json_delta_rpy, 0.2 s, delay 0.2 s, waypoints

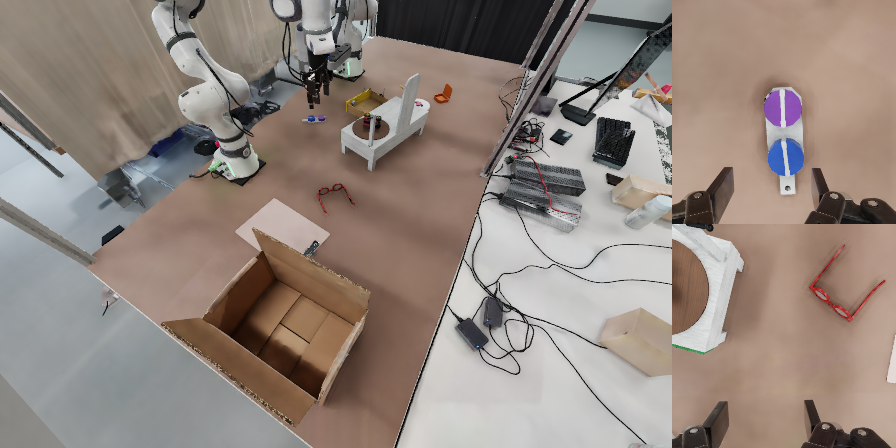R 322 -325 342, 0 0 -100, 2 -100 0, 63. L 61 -34 95, 0 0 -100, 50 -87 0, 63. Camera 853 -1111 864, -31 50 -81, 86 51 -2

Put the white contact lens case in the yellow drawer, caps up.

{"right": {"position": {"x": -0.1, "y": 0.4, "z": 0.1}, "rotation": {"roll": -0.2, "pitch": 0.0, "yaw": -0.3}}, "left": {"position": {"x": -2.0, "y": -6.5, "z": -6.8}, "rotation": {"roll": 0.2, "pitch": 0.2, "yaw": 1.2}, "grip": 0.70}}
